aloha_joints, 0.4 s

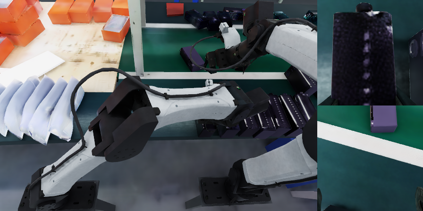R joints -4 87 69 -39 -12 -17, 388 -252 167, 55 17 -82, 29 -96 0, 98. L joints -72 140 122 -60 -33 -68, 248 -203 64, 57 0 -82, 0 -100 -1, 42. Camera -64 -7 563, 57 -5 -82, -4 -100 3
[-1.260, 2.441, 2.133, -1.056, -0.575, -1.188, 0.43, -0.069, 1.510, 1.197, -0.678, -0.203, -0.298, 0.99]

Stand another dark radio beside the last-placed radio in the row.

[-1.259, 2.445, 2.146, -1.056, -0.571, -1.184, 0.00, -0.071, 1.504, 1.205, -0.685, -0.207, -0.300, 1.00]
